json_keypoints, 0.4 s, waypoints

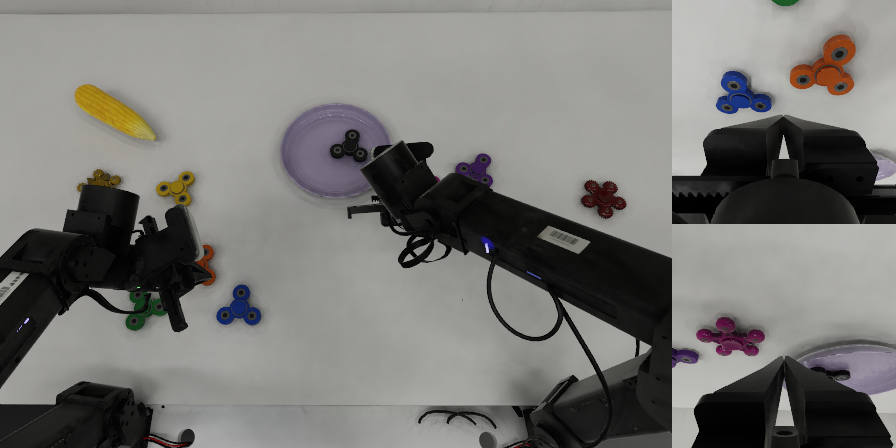R 330 -99 52, 52 3 -85, -7 100 -1, 0. L 204 197 60, 19 -46 -87, 92 40 -1, 0. Camera 4 -6 700, 41 1 -91, 0 -100 -1
{"right": {"points": [267.0, -102.8, 154.4, 330.6, -109.4, 52.4, 329.1, -89.4, 52.1]}, "left": {"points": [181.2, 251.9, 163.9, 213.1, 201.1, 59.4, 194.8, 193.2, 59.6]}}

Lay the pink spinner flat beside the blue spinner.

{"right": {"points": [281.1, -112.7, 154.7, 344.9, -138.9, 52.0, 340.6, -79.1, 51.7]}, "left": {"points": [181.4, 251.8, 164.0, 213.3, 201.1, 59.6, 194.9, 193.2, 59.7]}}
